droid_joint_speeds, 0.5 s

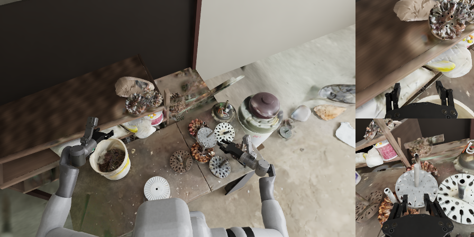R joints -4 46 1 -81 49 13 47, 492 -313 125, 72 66 -21, 59 -74 -32, 33. L joints -35 63 23 -100 -76 54 8, 570 329 241, 77 -23 -60, -27 -96 2, 72. Camera 19 -29 1276, 50 -3 -87, -9 -100 -1

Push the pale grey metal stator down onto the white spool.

[0.09, 0.01, -0.08, 0.12, -0.05, -0.04, 0.10, 0.53, 0.00, 0.00, 0.00, 0.00, 0.00, 0.00, 0.00, 0.00]
